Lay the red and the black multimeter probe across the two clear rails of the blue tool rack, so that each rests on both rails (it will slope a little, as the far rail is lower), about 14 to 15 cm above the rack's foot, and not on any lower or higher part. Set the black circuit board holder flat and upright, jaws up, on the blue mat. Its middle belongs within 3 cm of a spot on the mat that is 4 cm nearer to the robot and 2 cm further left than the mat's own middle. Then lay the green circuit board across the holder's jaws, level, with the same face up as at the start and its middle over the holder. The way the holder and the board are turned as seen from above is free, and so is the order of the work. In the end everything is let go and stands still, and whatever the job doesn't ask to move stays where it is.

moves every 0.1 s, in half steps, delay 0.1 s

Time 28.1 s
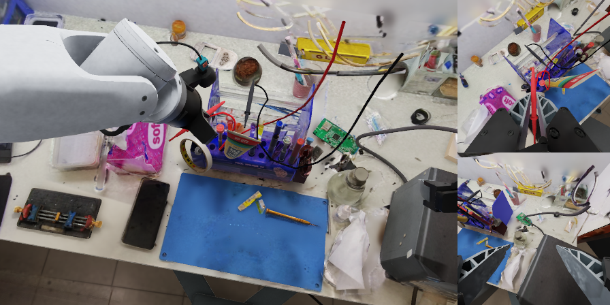C567 R586635294498583556600499506082e606578182 L489643329525592532568507427009e410550276

L551518580494454489500e541560567
L545526565491454489500e538566562
L534534544485454490500e535568552
L523540525479458493500e530564543
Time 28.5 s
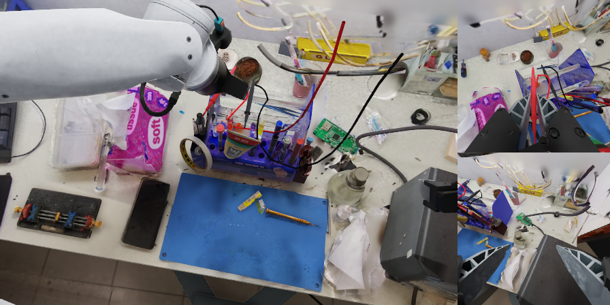C567 R586635294498583556600499506082e606578182 L497646344520591535589498455009e417562289

L518538512479466495500e524556533
L513532504483476496500e519544522
L508520501490486497500e512528513
L506508501496494499500e507512505
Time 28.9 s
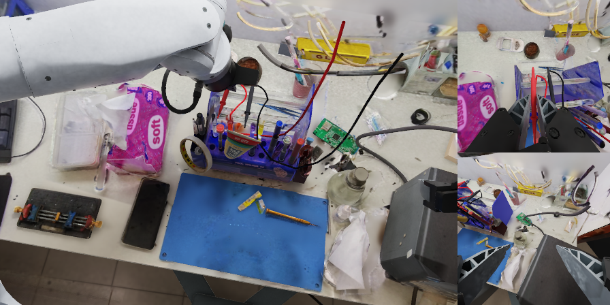C567 R586635294498583556600499506082e606578182 L499653347516595527597490477009e421571295

L504500501
hold
hold
hold
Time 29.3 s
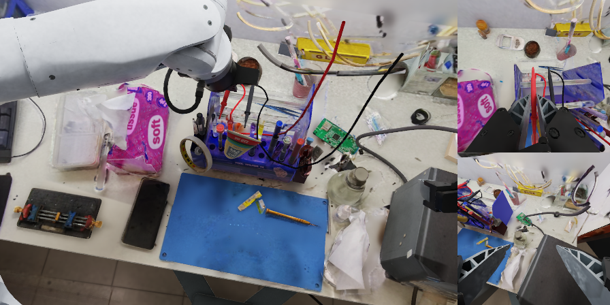C567 R586635294498583556600499506082e606578182 L500654347516595526597490478009e422573295

hold
hold
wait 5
L502506502
L502512502
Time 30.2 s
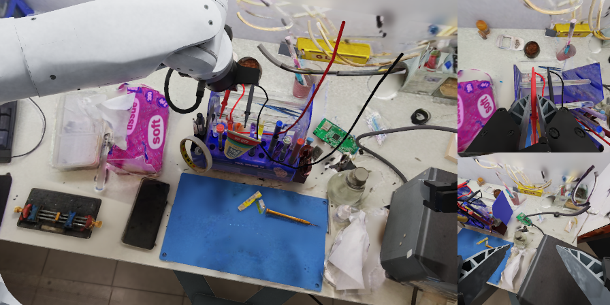C567 R586635294498583556600499506082e606578182 L500654347516595526597490478009e422573295

L502514502
L500512502
L500512502
L500512502
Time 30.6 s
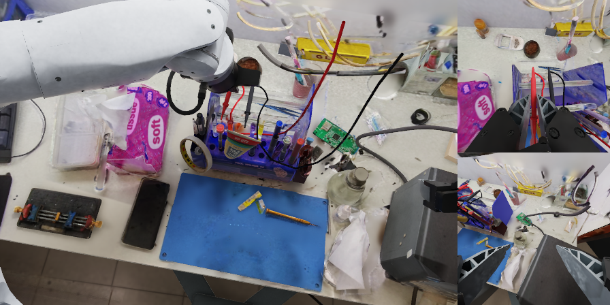C567 R586635294498583556600499506082e606578182 L501656347516595526597490478009e423574296

L500508502e510490501
L500508502e508488501
L498506502
L498508500
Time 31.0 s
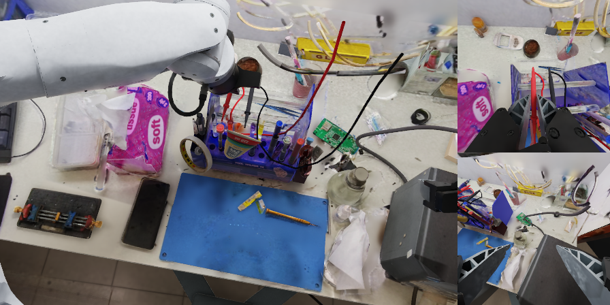C567 R586635294498583556600499506082e606578182 L501657348516595526597490478009e424573296

L500510500
L500512500
L498510500
L498508500
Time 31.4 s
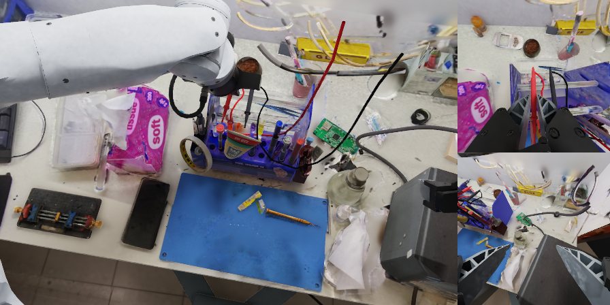C567 R586635294498583556600499506082e606578182 L501659348516595526597490478009e424573296

L498508500
L498510500e508492501
L500512500e508492501
L498506502
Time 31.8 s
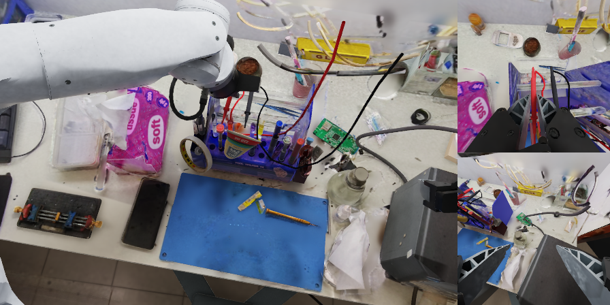C567 R586635294498583556600499506082e606578182 L501661348516595526597489478009e425573296

hold
hold
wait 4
L500500500500500502512
L500498500500500502512
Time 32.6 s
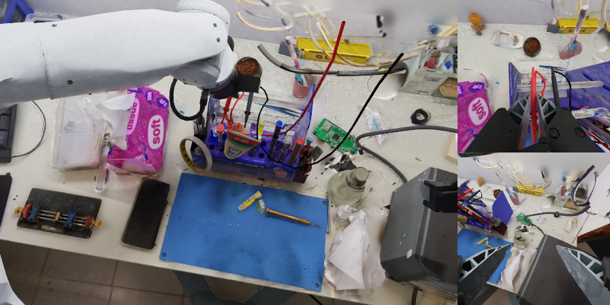C567 R586635294498583556600499506082e606578182 L501661348516595526597490478011e425573297

L500498500500500500508
hold
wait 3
L498488496
L495478493
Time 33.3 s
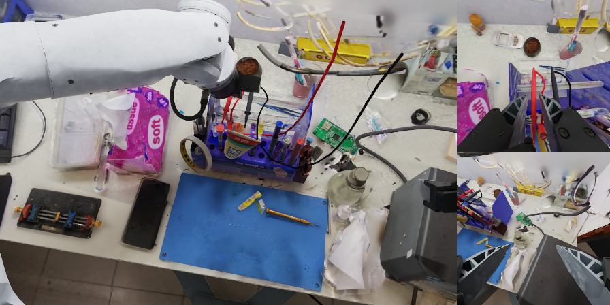C567 R586635294498583556600499506082e606578182 L501661348516595526597490478020e425572296

L495474495
L497472494500500500510
L497470492500500500510
L499478496502500500506
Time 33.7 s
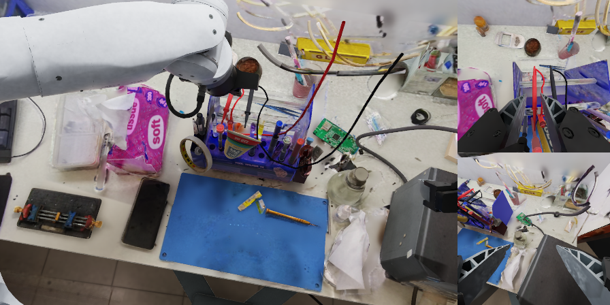C567 R586635294498583556600499506082e606578182 L500656346515595526597490479027e424570295

L500490500
hold
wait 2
L500498502502502500500e500496498
L499496506508506503500e501486496
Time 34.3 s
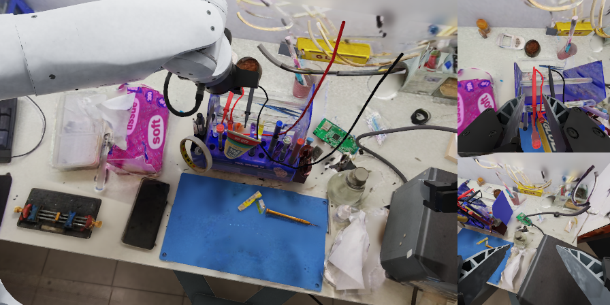C567 R586635294498583556600499506082e606578182 L500654346516595527597490478030e423569294

L494496513517514506500e505472491
L492494515523524509500e508458487
L482492514528530515500e512446480
L475490511529536518500e513436472
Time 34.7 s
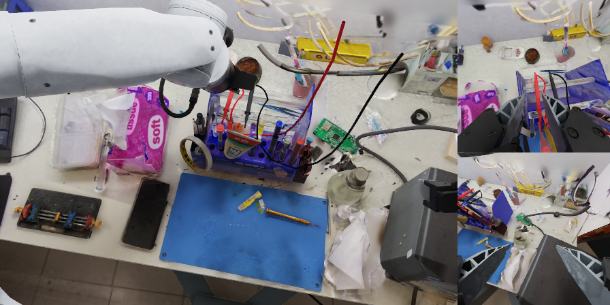C567 R586635294498583556600499506082e606578182 L499653349516592536595496468030e423564293

L464490505527540521500e512430464
L449490496525544523500e510426456
L431494485519546526500e509424446
L416496471512544527500e508426440
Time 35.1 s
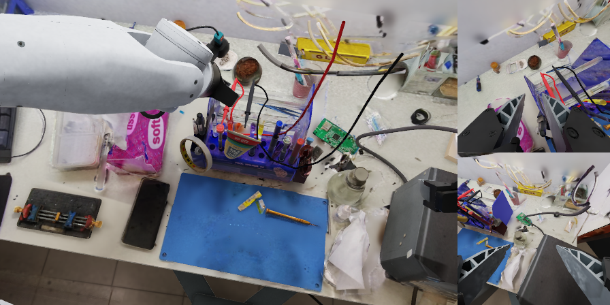C567 R586635294498583556600499506082e606578182 L492651350517585549580517443030e426551286

L402496458504540530500e508432434
L392496447498534531500e505438433
L389498440493530527500e505446431
L393498435489524524500e503454433
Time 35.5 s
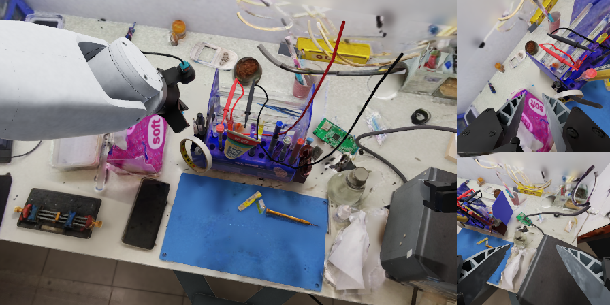C567 R586635294498583556600499506082e606578182 L472651340515587546550534420030e427536272

L401498434489516522500e504462439
L416496440488512518500e503470447
L437496450490508513500e501480460
L462496471495504507500e501488476
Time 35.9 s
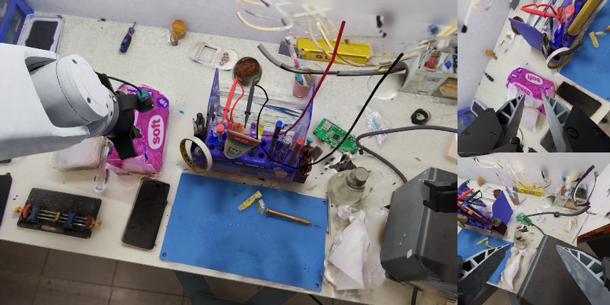C567 R586635294498583556600499506082e606578182 L454650327508592537535532412030e427529261

L484500488e503494490
L494500497
hold
hold
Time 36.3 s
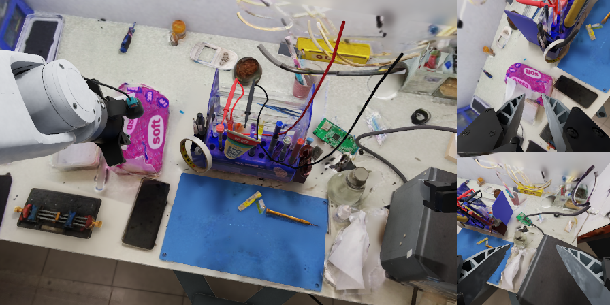C567 R586635294498583556600499506082e606578182 L451650325507593536533532411030e427528258

hold
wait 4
L492508501500502502500e503502508
L470530504499506506500e511508525
L442560503497510510500e520518548
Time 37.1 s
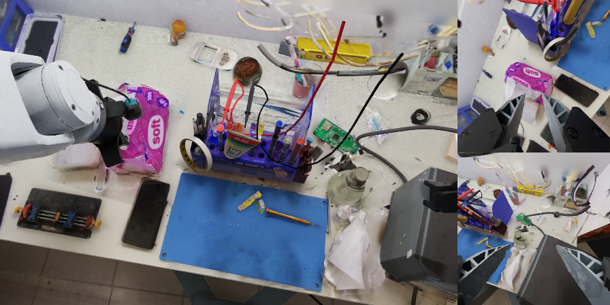C567 R586635294498583556600499506082e606578182 L450651325507593536532532411030e427528258

L415586497496516515500e529530569
L396602475490524517500e535542580
L387608450482528518500e537554586
L383604424476530517500e537564586
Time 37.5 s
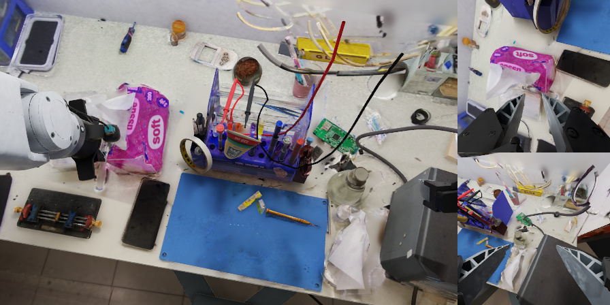C567 R586635294498583556600499506082e606578182 L433669323503595531513531406030e434535273

L389590405470532514500e536570578
L398570394467528510500e535572568
L412550398469524508500e529566555
L432530414472518506500e521554540
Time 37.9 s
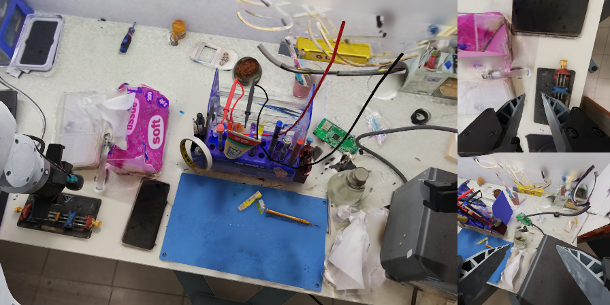C567 R586635294498583556600499506082e606578182 L415684306502599513490513401030e440547287

L459514447482510502500e513534523
L481506480494502503500e505516509
L494502499
hold
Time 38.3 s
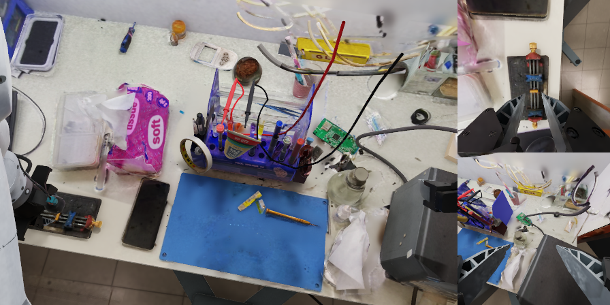C567 R586635294498583556600499506082e606578182 L405688294500600500482500402030e443554292

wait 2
L500508502
L500514500
L502516500
L502516500
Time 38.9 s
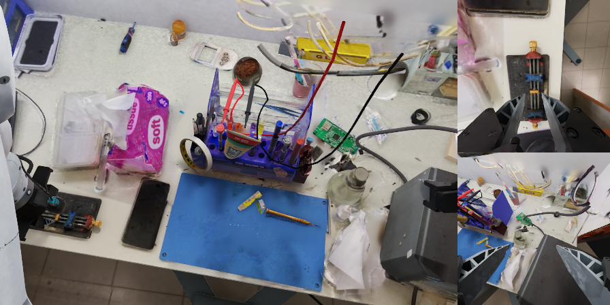C567 R586635294498583556600499506082e606578182 L405689294499600500482500402030e443555293

L502514500
L502512500
L502510500
L502510500
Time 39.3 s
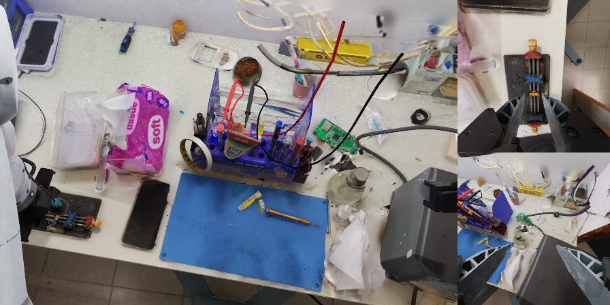C567 R586635294498583556600499506082e606578182 L405692294499600500482500402030e442557294

L502510500
L502510500
L502510500
L500512500
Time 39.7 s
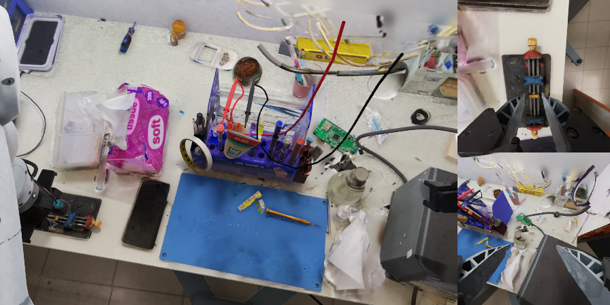C567 R586635294498583556600499506082e606578182 L405693294499600500482500402030e442558294

L500512502
L502506502
L502506500
L502508500
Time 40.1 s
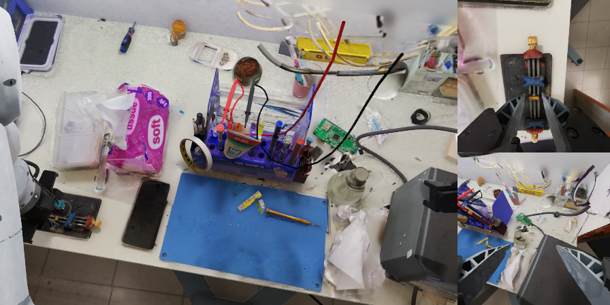C567 R586635294498583556600499506082e606578182 L405695294499600500482500402030e441560295

L502510500
L502510502
L500506500
hold
